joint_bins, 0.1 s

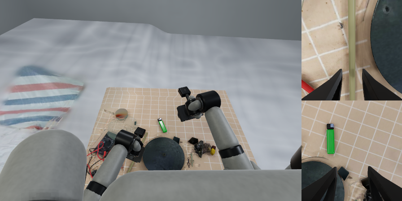R joints 7 9 -16 -122 0 82 -4, 509 -99 169, 46 15 -88, 30 -95 0, 43. L joints 20 23 -19 -119 2 77 -4, 369 136 33, 20 -7 -98, -38 -92 -1, 28. Torso joints 560. Base. Camera 63 61 738, 69 0 -73, -1 -100 0

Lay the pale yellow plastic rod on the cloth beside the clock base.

128 128 128 128 128 128 128 125 129 130 130 115 131 136 128 80 128 128 128 128
